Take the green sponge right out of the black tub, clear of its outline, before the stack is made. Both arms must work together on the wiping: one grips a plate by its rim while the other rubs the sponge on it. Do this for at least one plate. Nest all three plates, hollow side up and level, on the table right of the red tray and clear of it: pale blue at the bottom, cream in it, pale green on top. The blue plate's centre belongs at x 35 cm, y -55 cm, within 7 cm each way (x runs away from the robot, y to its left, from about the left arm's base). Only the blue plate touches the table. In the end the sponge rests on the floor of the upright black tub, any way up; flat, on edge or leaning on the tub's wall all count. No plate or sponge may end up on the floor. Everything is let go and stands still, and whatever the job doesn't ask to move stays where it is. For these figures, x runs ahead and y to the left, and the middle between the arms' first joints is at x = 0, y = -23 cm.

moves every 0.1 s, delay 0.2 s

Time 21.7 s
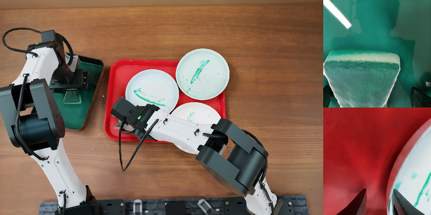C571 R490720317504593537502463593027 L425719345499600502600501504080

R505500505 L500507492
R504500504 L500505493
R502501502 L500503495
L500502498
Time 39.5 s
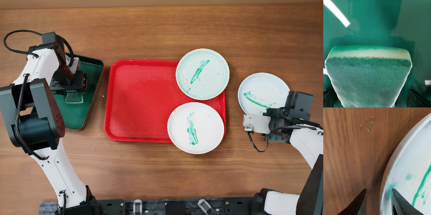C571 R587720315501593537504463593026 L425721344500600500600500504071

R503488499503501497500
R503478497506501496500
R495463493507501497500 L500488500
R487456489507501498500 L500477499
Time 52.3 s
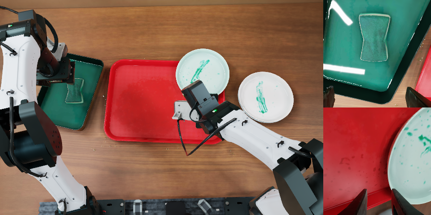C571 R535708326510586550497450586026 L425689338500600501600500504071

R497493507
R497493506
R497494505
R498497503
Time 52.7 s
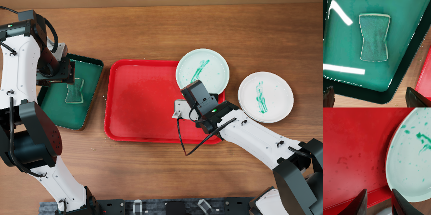C571 R535707327511585551498449586026 L425689338500600501600500504071

hold
hold
hold
hold
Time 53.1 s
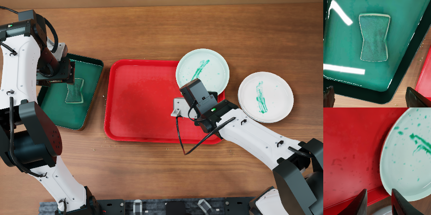C571 R534707328511585552498448585026 L425689338500600501600500504071

R501506505499500499500
R503513509499500497500
R505521514499500497500
R507525517
R508522515499500498500
R509518512
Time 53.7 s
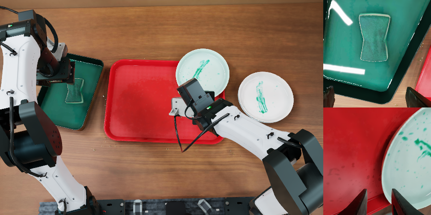C571 R533713331512585552498448585026 L425689338500600501600500504071

R507514511
R506511511
R506508507
R505504504
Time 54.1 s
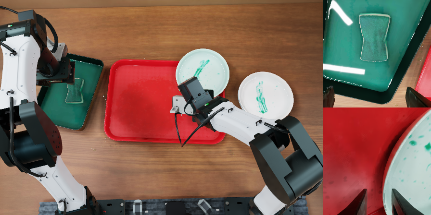C571 R535718335514585551497449586026 L425689338500600501600500504071

R504501503
R503501503
R503501503
R503501503
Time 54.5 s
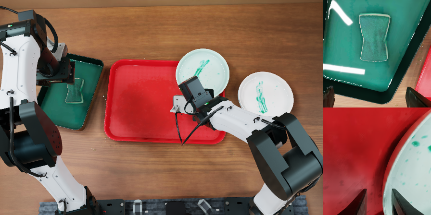C571 R535719335514585551497449586026 L425689338500600501600500504071

R502501502
hold
hold
hold
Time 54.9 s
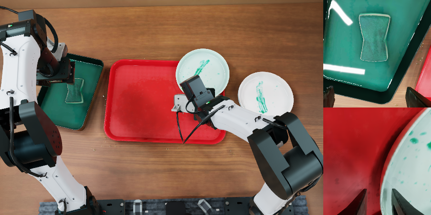C571 R536719336514585551497449586026 L425689338500600501600500504071

hold
hold
hold
R501500500500501500473
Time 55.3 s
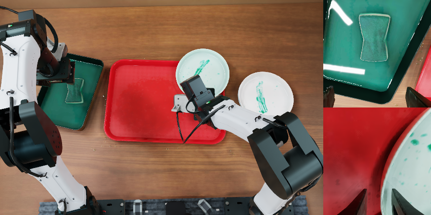C571 R536719336513585551497449586026 L425689338500600501600500504071

R501500500500501500473
R500500500500501500493
hold
hold
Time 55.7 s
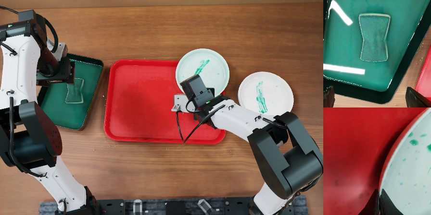C571 R536719336513585551497449586003 L425689338500600501600500504071

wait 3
R501490499501500500498
R501479499502500501498
R509466497503500503498
R515452496505501505498
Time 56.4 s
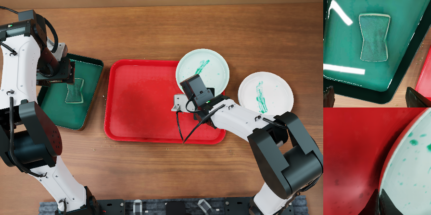C571 R536719335514586549496451587003 L425689338500600501600500504071

R534456491503500507498
R550470481499499507498
R565488469493497506498
R566497464489495505498
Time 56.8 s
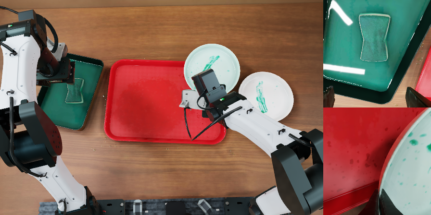C571 R547707333512586550504449586003 L425689338500600501600500504071

R563496465490492506498
R559495467492490507498
R549495471496489506498
R539497476498488504498
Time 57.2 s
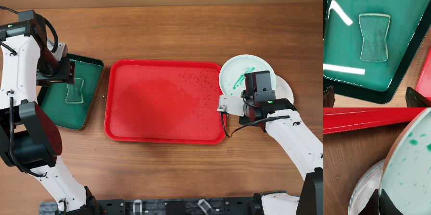C571 R574706322511593536512462592003 L425689338500600501600500504071

R524498482500487503498
R515499485501488502498
R503498490502489502498
R497498493502492502498
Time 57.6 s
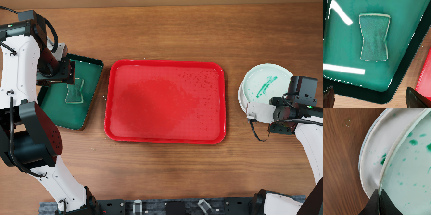C571 R588706317507594533510466593003 L425689338500600501600500504072

R493498496503493502498
R493498496502495501498
R494498496502496501498
R494498496502497501498
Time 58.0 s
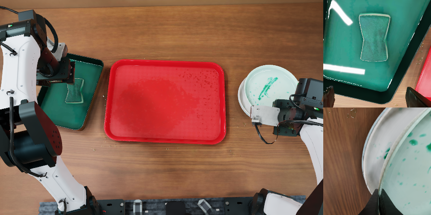C571 R589706316505594534506466594003 L425689338500600501600500504072

R495498497502497501498
R497500498
R498500499
hold
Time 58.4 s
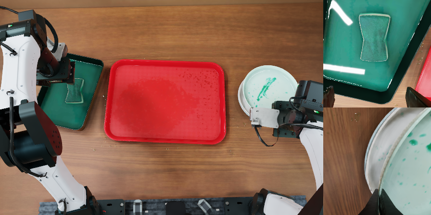C571 R588705315503593536504464593003 L425689338500600501600500504072

hold
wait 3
R501510501501501500498
R501520502502502499498
R500524499
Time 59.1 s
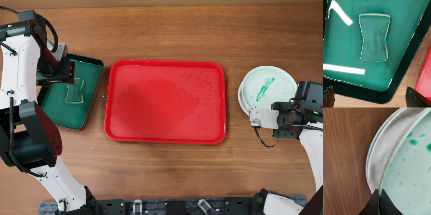C571 R588706315503593537503463593003 L425689338500600501600500504072

R499525496497502501498
R499519496496502501498
R499512497496502501498
R500508498497501501498
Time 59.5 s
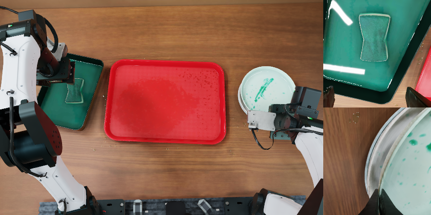C571 R588711316504592539503461592003 L425689338500600501600500504072

R500507499
R500506499
R500506499
R500504500
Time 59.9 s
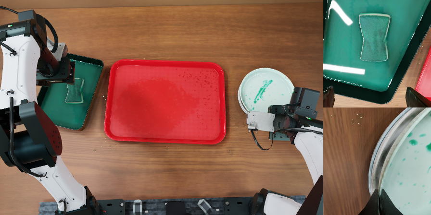C571 R588712315503592538504462592003 L425689338500600501600500504072

hold
hold
hold
hold
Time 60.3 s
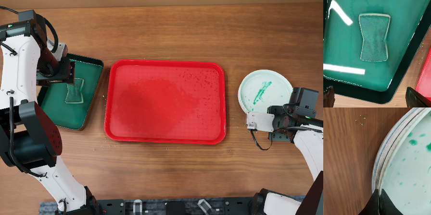C571 R587713315503593537504463593003 L425689338500600501600500504072

R500499501500500499540
R501499501500500499540
R501499501500501499526
hold
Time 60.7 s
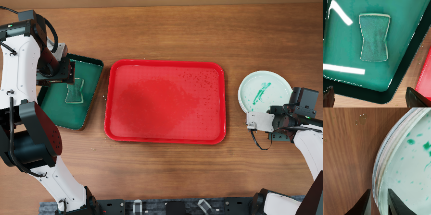C571 R587713315503593537505463593041 L425689338500600501600500504072

R502499501
hold
hold
hold
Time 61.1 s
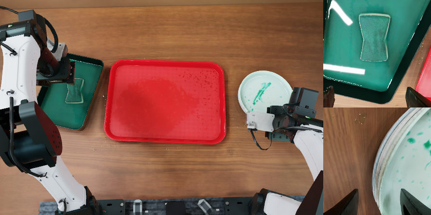C571 R588713315504593537505463593044 L425689338500600501600500504072

R500487499504500499500
R500476497507500498500
R499458484507500498500
R499449471506500499500
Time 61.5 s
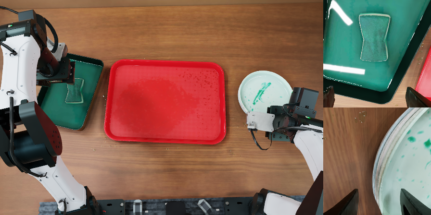C571 R588711315505592538505462592044 L425689338500600501600500504072

R499449465503499499500
R501451466501498500500
R499464473500497501500
R498473482501496501500
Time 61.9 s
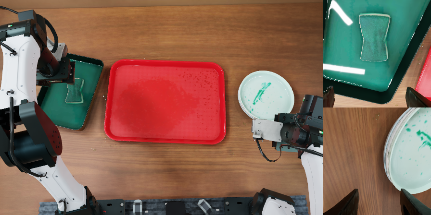C571 R587696301506593536507463593044 L425689338500600501600500504072

R497485491502496501500
R498492497502497501500
R498495499502497501500
R497496499502498501500
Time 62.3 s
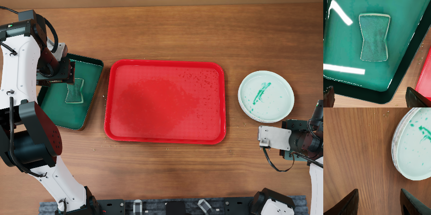C571 R587690297505593536506464593044 L425689338500600501600500504072

R497497499
R497497499
R498497499
R498499499
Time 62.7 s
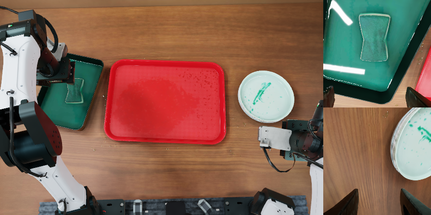C571 R587690297505593537506463593044 L425689338500600501600500504072

R499499500
hold
hold
hold
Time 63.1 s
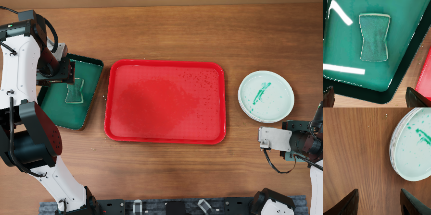C571 R587689297504593538505462592044 L425689338500600501600500504072

hold
hold
hold
hold
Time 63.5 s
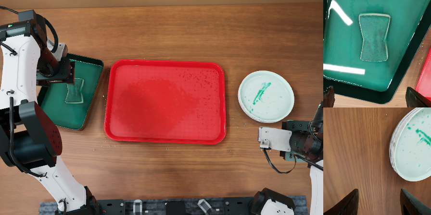C571 R587689297504593538505462593044 L425689338500600501600500504072

hold
hold
hold
hold
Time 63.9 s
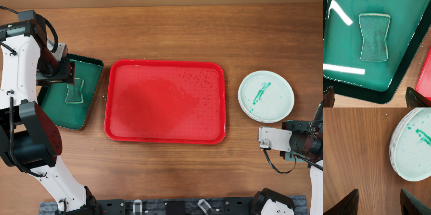C571 R587689297504593538505462593044 L425689338500600501600500504072

hold
hold
hold
hold
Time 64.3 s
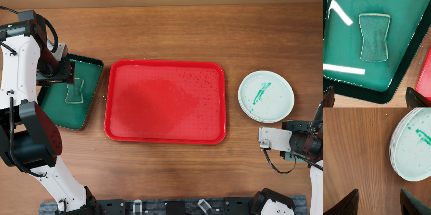C571 R587689297504593538505462593044 L425689338500600501600500504072

done
